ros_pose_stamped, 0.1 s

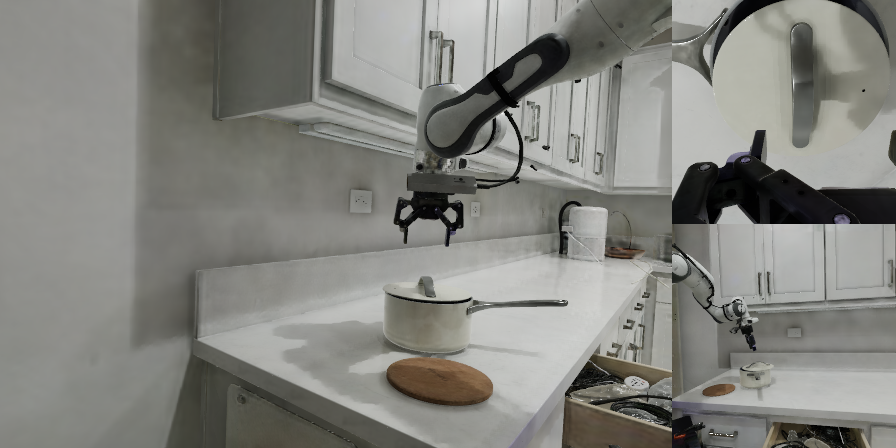R 580 272 227, 25 -5 -97, 25 97 1, 87. Camera -324 608 308, 99 -14 -5, -14 -99 4
pose: {position: {x: 0.5796, y: 0.2722, z: 0.2265}, orientation: {x: 0.124, y: 0.984, z: -0.010, w: 0.129}}
gripper: {position: 0.0869}

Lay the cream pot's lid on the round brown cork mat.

pose: {position: {x: 0.5837, y: 0.2727, z: 0.2269}, orientation: {x: 0.126, y: 0.983, z: -0.015, w: 0.130}}
